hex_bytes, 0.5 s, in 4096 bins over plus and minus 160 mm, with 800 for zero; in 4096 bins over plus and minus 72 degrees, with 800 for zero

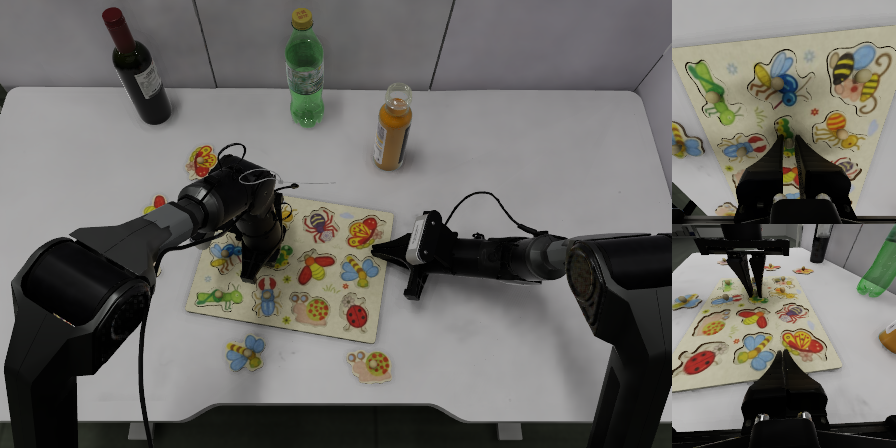R 81 830 352, -85 46 25, 28 0 96, 0. L -98 826 343, 6 100 -2, 25 1 97, 14. Camera 847, 1 90 43, 100 -1 0

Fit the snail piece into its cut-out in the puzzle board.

800800800800800800FFF7C87F665B7FF80180DB9B
